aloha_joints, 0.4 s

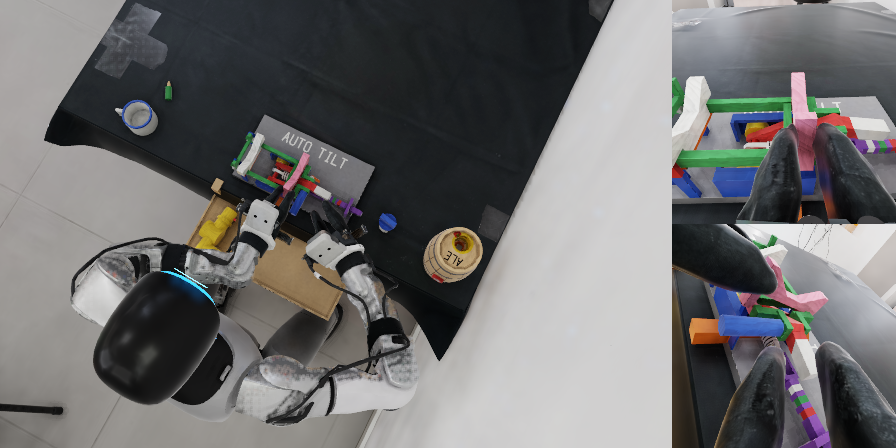R joints -46 -61 79 5 28 -30 -4, 296 -39 87, 53 82 -21, 79 -38 48, 19. L joints -21 19 -56 -17 -33 12 71, 293 35 97, 97 4 -25, 4 -100 0, 11. Camera 101 -177 1220, 16 9 -98, 49 -87 0
[-0.361, 0.336, -0.974, -0.300, -0.584, 0.206, 1.235, 0.15, -0.807, -1.058, 1.371, 0.091, 0.486, -0.519, -0.070, 0.24]

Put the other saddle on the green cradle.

[-0.316, 0.304, -1.051, -0.047, -0.359, -0.106, 1.178, 0.00, -0.807, -1.058, 1.371, 0.091, 0.486, -0.519, -0.070, 0.25]
